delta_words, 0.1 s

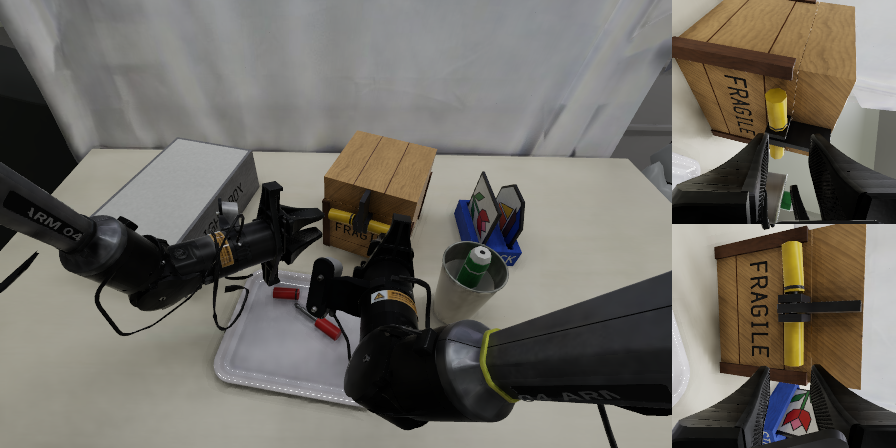R 74 365 291, 11 38 92, 15 -92 37, 28. L -31 362 337, 79 22 57, 10 -97 23, 28. Camera 492, 1 73 68, 100 -1 0

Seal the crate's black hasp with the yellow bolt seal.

R right 1 cw 1 open 1 L left 2 up 1 away 1 ccw 1 open 1
